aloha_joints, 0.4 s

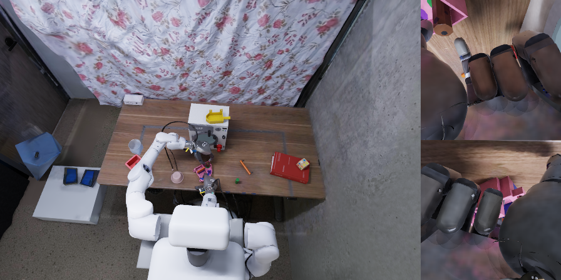R joints -78 -5 -48 -119 -83 -55 21, 366 45 14, 10 30 -95, -86 50 7, 73, tips -74 -120 233, -73 -208 232, -25 -141 141, -5 -144 132, 11 -151 128. L joints 10 28 48 -54 55 -66 -8, 500 18 67, -15 -12 -98, 59 -81 1, 29, tips -70 144 216, -71 185 220, -35 149 125, -21 153 116, -2 162 108. Camera -126 -21 1383, 52 2 -86, 7 -100 2
[0.170, 0.491, 0.845, -0.937, 0.952, -1.160, -0.137, 0.31, -0.070, 0.144, 0.216, -0.071, 0.185, 0.220, -0.035, 0.149, 0.125, -0.021, 0.153, 0.116, -0.002, 0.162, 0.108, -1.360, -0.092, -0.840, -2.072, -1.443, -0.961, 0.368, 0.78, -0.074, -0.120, 0.233, -0.073, -0.208, 0.232, -0.025, -0.141, 0.141, -0.005, -0.144, 0.132, 0.011, -0.151, 0.128]

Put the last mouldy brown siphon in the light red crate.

[0.156, 0.466, 0.921, -0.870, 1.036, -1.132, 0.000, 0.34, -0.070, 0.145, 0.216, -0.071, 0.184, 0.219, -0.035, 0.149, 0.125, -0.021, 0.153, 0.116, -0.002, 0.162, 0.108, -1.357, -0.092, -0.838, -2.066, -1.445, -0.966, 0.387, 0.81, -0.074, -0.120, 0.233, -0.073, -0.207, 0.232, -0.025, -0.141, 0.141, -0.005, -0.144, 0.132, 0.011, -0.151, 0.128]
